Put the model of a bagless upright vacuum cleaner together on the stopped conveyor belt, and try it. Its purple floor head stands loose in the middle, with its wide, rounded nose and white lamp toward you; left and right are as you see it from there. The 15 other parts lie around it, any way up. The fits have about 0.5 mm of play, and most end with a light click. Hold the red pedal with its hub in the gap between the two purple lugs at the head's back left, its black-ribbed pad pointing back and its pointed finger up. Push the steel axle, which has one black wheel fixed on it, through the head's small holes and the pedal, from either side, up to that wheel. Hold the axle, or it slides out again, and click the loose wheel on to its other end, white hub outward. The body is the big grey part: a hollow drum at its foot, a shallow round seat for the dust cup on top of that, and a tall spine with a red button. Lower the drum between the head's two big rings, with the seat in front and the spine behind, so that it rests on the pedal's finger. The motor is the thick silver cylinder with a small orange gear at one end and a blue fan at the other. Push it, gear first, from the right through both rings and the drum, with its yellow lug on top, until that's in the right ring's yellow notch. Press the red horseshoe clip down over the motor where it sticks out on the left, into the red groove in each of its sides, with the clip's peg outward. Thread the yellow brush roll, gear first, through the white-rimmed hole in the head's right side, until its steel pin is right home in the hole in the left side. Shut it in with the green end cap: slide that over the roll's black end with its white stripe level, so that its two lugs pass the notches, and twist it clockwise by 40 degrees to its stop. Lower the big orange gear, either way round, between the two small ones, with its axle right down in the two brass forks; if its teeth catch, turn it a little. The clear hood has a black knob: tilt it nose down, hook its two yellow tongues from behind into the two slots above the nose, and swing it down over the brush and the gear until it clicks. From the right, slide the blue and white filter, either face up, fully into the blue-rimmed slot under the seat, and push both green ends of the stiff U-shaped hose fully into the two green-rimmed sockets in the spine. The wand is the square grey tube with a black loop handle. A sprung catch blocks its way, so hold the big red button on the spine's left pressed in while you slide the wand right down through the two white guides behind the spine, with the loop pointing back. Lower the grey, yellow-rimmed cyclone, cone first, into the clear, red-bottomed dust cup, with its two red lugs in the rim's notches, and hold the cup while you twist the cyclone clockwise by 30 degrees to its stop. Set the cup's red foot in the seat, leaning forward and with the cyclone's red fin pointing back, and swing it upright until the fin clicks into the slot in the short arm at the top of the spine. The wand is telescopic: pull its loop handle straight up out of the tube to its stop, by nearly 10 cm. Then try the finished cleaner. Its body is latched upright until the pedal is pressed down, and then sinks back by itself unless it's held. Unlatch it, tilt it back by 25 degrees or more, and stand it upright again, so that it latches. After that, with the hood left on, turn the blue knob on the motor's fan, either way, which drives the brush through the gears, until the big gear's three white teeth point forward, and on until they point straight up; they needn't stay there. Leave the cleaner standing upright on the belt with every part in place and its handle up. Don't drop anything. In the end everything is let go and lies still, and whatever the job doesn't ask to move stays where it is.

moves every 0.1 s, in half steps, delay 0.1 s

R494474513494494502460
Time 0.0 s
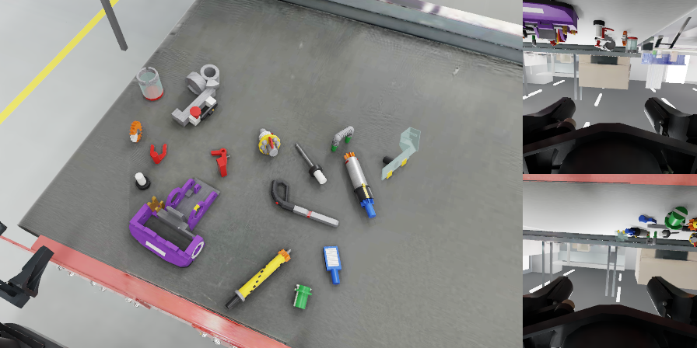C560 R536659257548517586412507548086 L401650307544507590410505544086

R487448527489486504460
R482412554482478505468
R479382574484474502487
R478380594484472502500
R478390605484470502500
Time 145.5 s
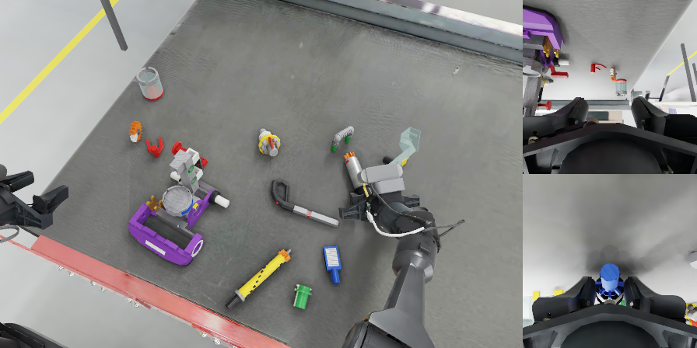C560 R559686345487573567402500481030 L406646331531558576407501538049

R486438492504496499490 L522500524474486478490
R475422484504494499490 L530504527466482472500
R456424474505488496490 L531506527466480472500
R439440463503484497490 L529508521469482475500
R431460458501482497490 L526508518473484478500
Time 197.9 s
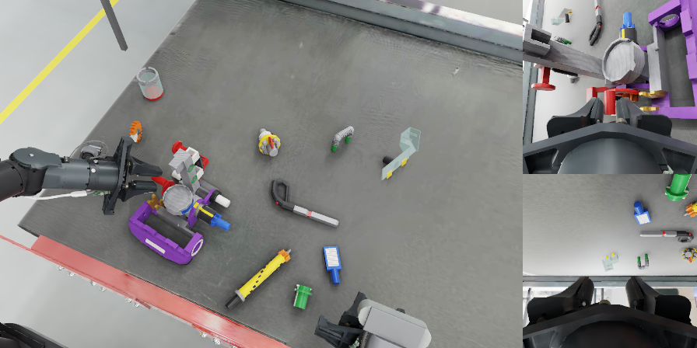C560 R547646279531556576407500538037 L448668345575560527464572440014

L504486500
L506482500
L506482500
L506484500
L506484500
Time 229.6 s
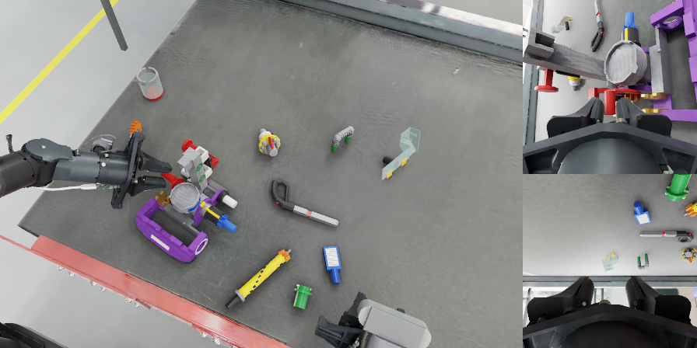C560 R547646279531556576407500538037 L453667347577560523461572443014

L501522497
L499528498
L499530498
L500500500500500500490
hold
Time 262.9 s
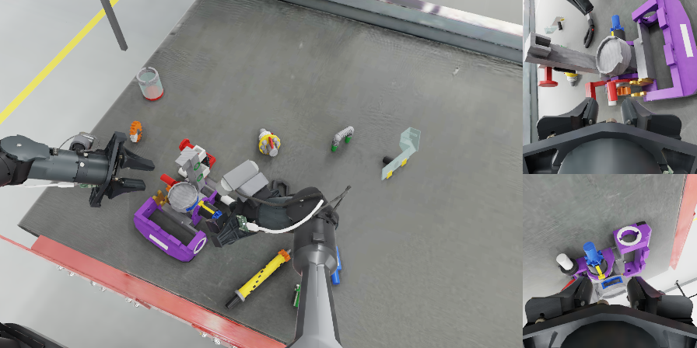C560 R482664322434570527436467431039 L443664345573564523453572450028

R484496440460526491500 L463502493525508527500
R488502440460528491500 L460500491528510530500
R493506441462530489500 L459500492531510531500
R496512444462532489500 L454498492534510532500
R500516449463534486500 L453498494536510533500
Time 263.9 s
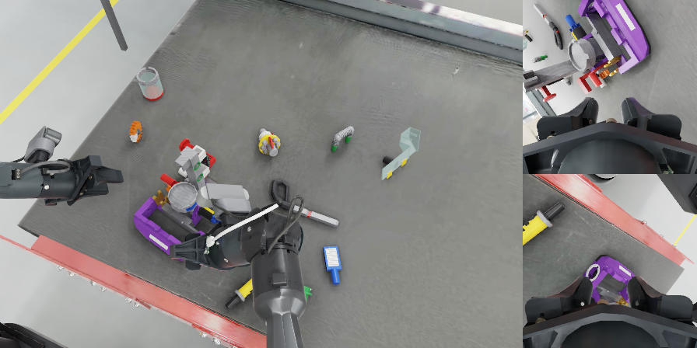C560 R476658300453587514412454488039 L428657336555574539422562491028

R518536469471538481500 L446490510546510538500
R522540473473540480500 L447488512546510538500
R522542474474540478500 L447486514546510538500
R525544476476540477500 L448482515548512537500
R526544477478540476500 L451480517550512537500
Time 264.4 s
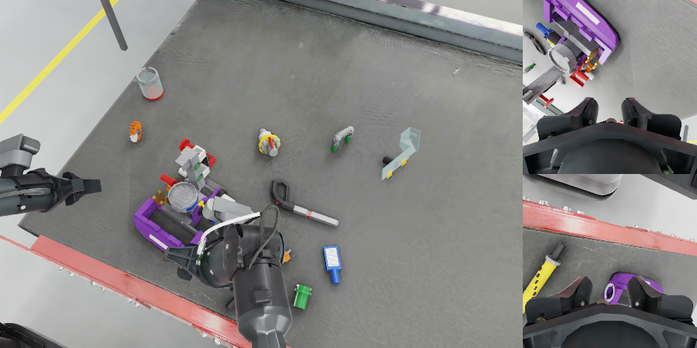C560 R477661294463592510409462517039 L420654332545574550412547510028

R529546480479540474500 L451478518550512537500
R530546482481540473500 L451476518550512537500
R532548483481540473500 L452472520553514538500
R535548485482540470500 L454470520553514538500
R536550487484538470500 L457470523550512535500
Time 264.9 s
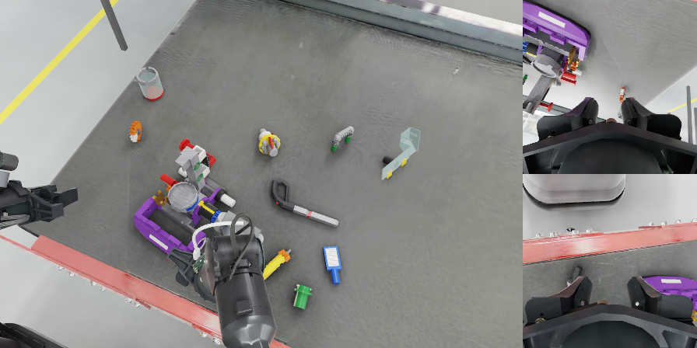C560 R479664288475597505415476547039 L411650328537569563407524528028

R536550488486538469500 L462472525546510530500
R539552490488534468500 L475476531536508523500
R540554493488532468500 L486482535527504515500
R537558497489524472500 L493484537523500509500
R532560501493516475500 L497486537519498506500
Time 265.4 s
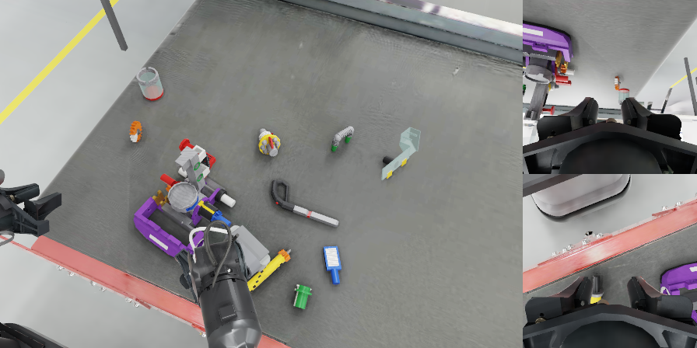C560 R481669285489599502431491572039 L406648327533563570408506538028

R531558503493508477500 L497486537519498504500
R528552506497502480500 L497486537519498504500
R528548511497498482500 L498488533517498504500
R526548512500496483500 L498488529512498504500
R527550509500496483500 L499486520511500502500
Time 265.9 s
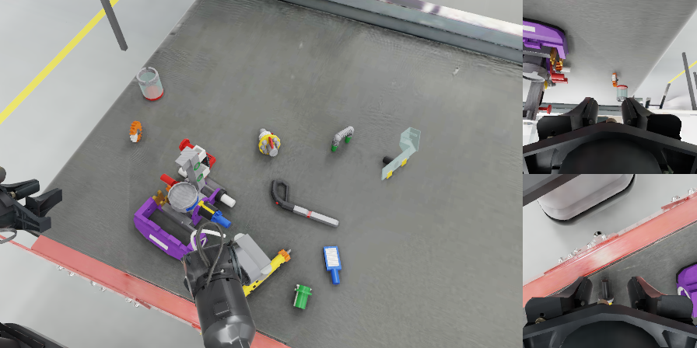C560 R482673284492600499435496576039 L405648329531561573407503537028

R527550509501494485500 L502486512507500497500
R527546509499494485500 L503488507506500498500
R525538510499494485500 L501494504
R525534510499492485500 L501496502
R524532508499492485500 L501496502
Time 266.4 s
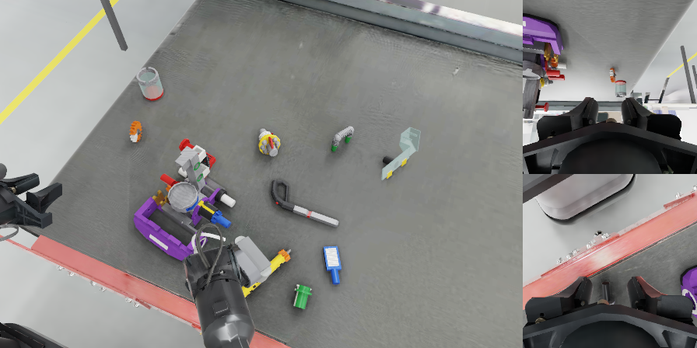C560 R482676284493600499436496576039 L405647331531558575407501537028

R524532508499492485500
R524532508499492485500
R522526507499494487500
R517516504501496491500
R510506503500498494500
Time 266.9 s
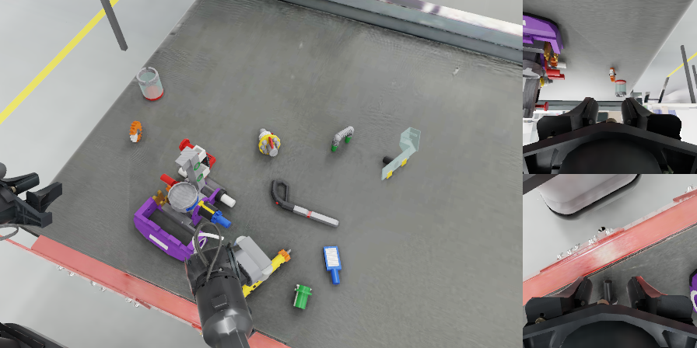C560 R485679284498600498434500575039 L406646331531558575407501537028

R505502502
hold
hold
R498496501
R498496501
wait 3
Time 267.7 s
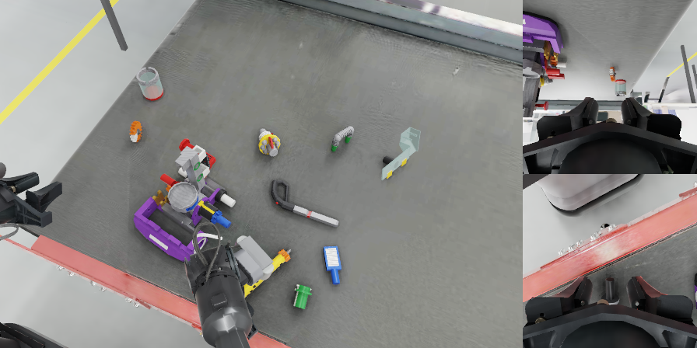C560 R485680285499600498433501574039 L406646331531558575407501537028

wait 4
R503512501
R503520501
R503526503
R503530501
R503530497
R503526497
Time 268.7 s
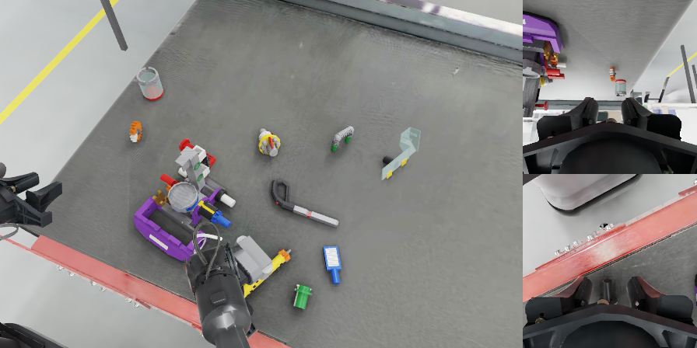C560 R485683285499600499433500575039 L406646331531558575407501537028

R503526497
R503526497
R503526497
R503520497
R503514497
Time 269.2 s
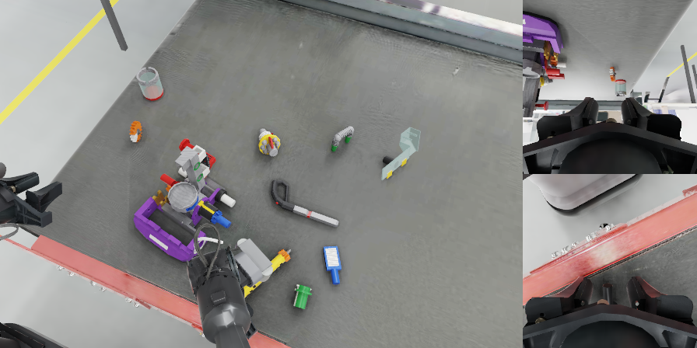C560 R485685285499600499434500575039 L406646331531558575407501537028

R503510497
R502510495
R503510497
R503510497
R503508497
R503506497
hold
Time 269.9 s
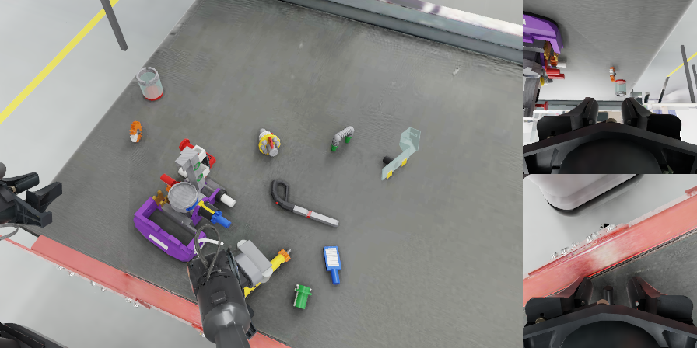C560 R485687285499600498433501574039 L406646331531558575407501537028

hold
hold
R500500500500500500461
R500500500500498500461
R500500500500498500476
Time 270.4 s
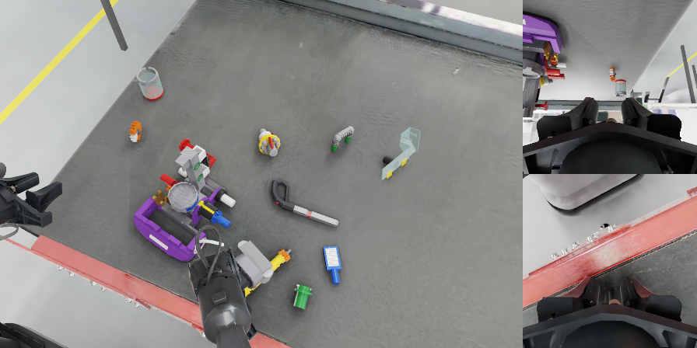C560 R485687285499600498433501574018 L406646331531558575407501537028

R500500500500500500490
R500500500500500500490
R500500500500500500490
hold
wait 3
R500484500 L515498501499502498524
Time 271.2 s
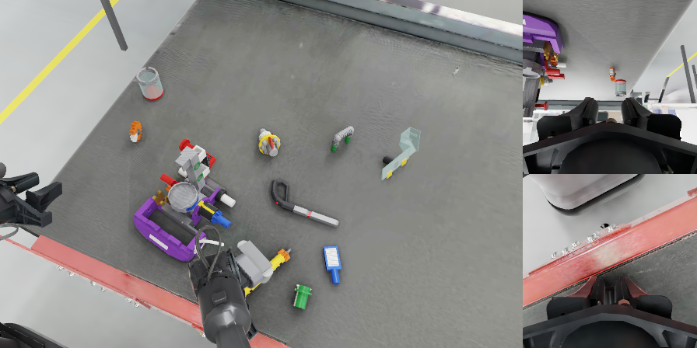C560 R485687285499600498433501574011 L406646331531558575407501537028

R500468500 L530496501497504499524
R501454502504496500490 L557490504496506501512
R503440503507490502490 L573484506494508502500
R502448506507490502490 L556486507497506503500
R507458506508484499490 L556484507497506503500
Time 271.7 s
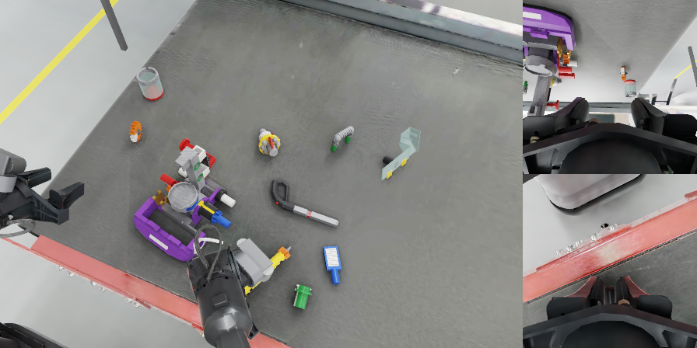C560 R486682284499600499431500572011 L415645332534560572409503540051

R509466507510478498490 L565484507496508506500
R509468507510474498490 L571480507496508506500
R511468507512472498490 L576476508496508506500
R513472506512470498490 L576474508498508505500
R513472506512470498490 L575474506498508505500
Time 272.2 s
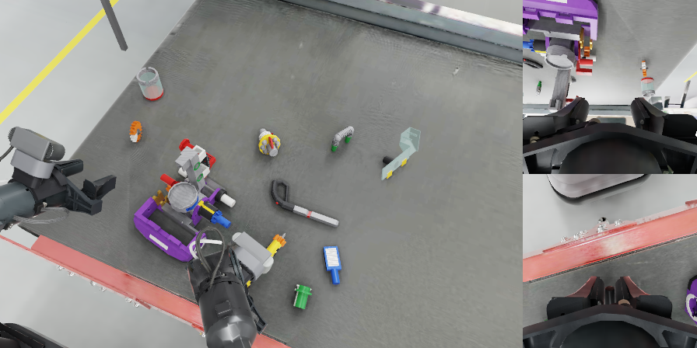C560 R487678285500600504421498561011 L431642334537564567411503545051

R514476503511468496490 L573472506498508507500
R514478503511468496490 L573470506498508507500
R514480503511470496490 L569470506498508507500
R515480507511466494490 L566468505498510507500
R514480510512464493490 L568466504498510505500
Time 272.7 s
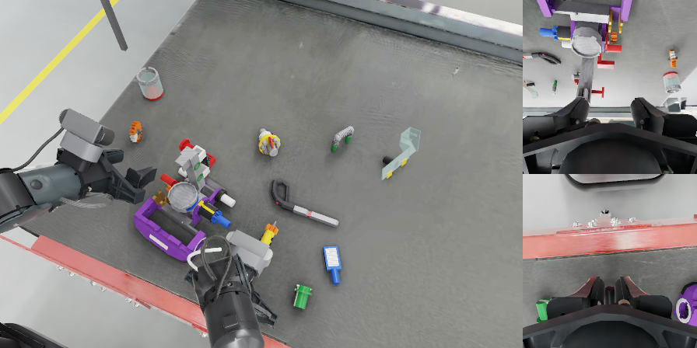C560 R491675285501600508409497541011 L450637337539568562414504551051

R512482510511470496490 L551470500500508504500
R512482510512466493490 L544480503500508504500
R514480510512462493490 L541486508501506504500
R517480511514456491490 L534500515501506504500
R518482513513454489490 L524508519503504503500
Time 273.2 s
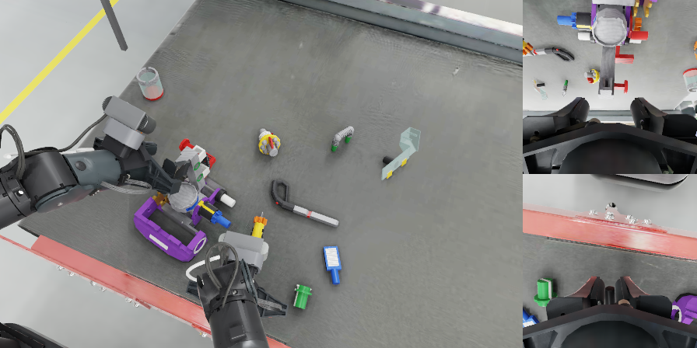C560 R494672285503599513401500516011 L463638340540571557416504554051

R518484513513454489490 L512510521505504502500
R518486513512452487490 L509502522506502500500
R518488513512452487490 L501486515507502497500
R518490513510454486490 L494472507509502496500
R516492515510454486490 L489464500509502496500
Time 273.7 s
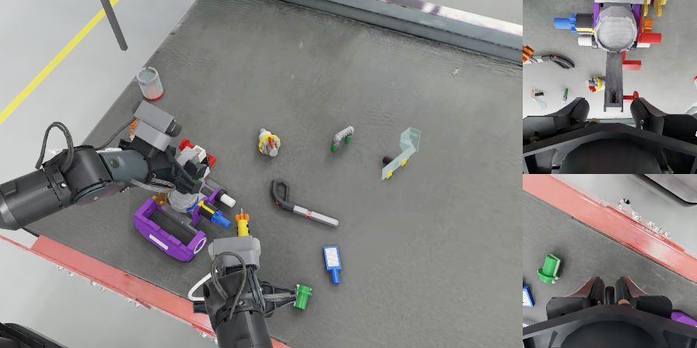C560 R498672285506598517402508484011 L467646344539573555416503555051

R516492515508454486490 L487462499509502496500
R516494515508454486490 L487464499507502497500
R516496515505454485490 L486464497508502499500
R516498513505456485490 L486466497507502497500
R514498514505458485490 L489474498
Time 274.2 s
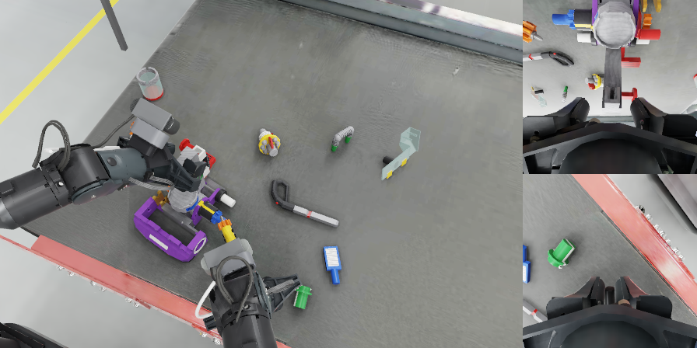C560 R501672285509598519413517454011 L467643343541572557417504555051

R512498515504462488490 L491488499
R510498515505466490490 L496500500
R509498514503470490490 L498506501
R509500512503474492490 L498504501
R507500512503476492490
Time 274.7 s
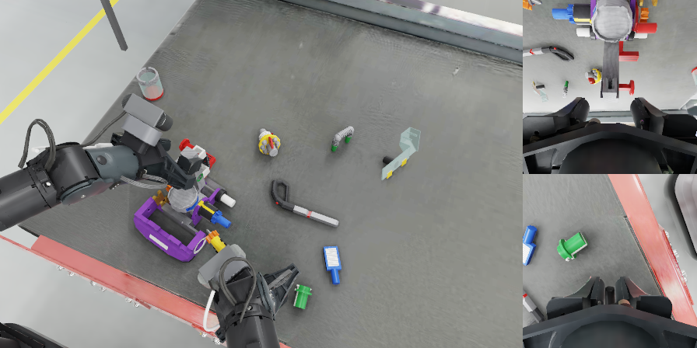C560 R504673285511597520426521437011 L466641343541570558417503556051

R507502512502478493490
R507502512502480493490
R507504512502480493490
R507506512502480493490
R505508513500480494490
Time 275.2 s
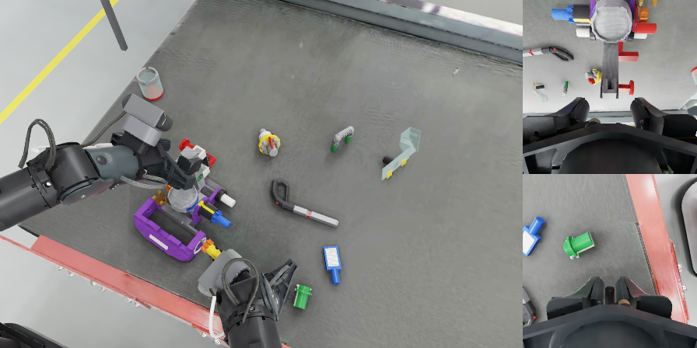C560 R506674286513597520437524426011 L466641343541571558417503556051

R506518515500484494490
R506526515500486496490
R506532517501492497490
R505530518504494499490
R503526518
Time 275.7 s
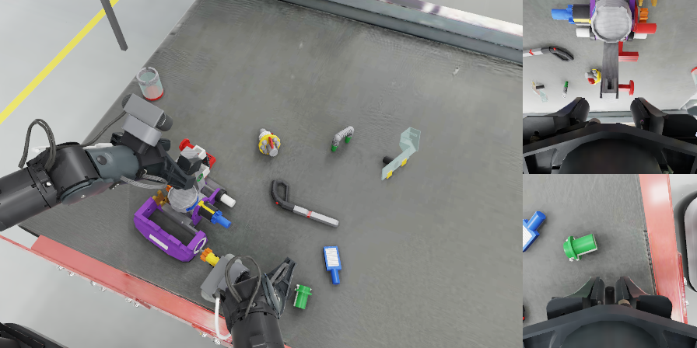C560 R507679286514597519444523421011 L466641343541571558417503556051

R503522518
R502514516
R501512515
R501512513
R501514513
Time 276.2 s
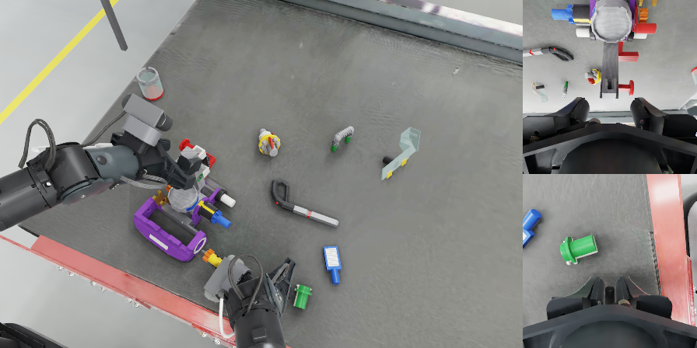C560 R507683287514597519445524420011 L466641343541571558417503556051

R501516515
R501512513
R501506513
R500500511
R500498511
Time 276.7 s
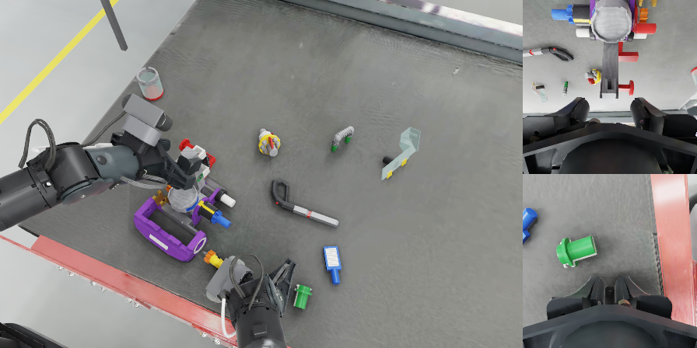C560 R508685288514597519445524420011 L466641343541571558417503556051

R497498510
R497498510
R499498509
R498498507
R498498505
R500498504
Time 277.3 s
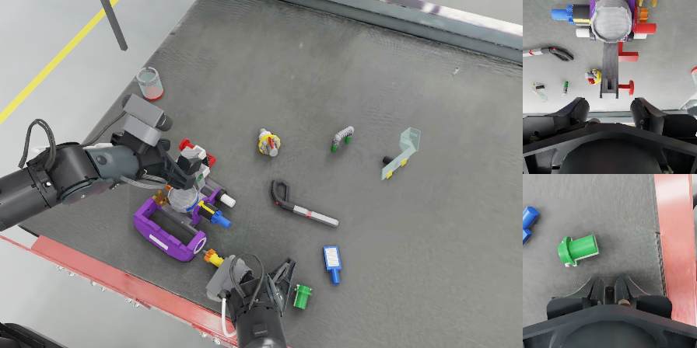C560 R508685289514597520445525420011 L466641343541571558417503556051

R499498503
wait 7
L503512503499500503500
L509522507
L511528513
L515524516
L514514514
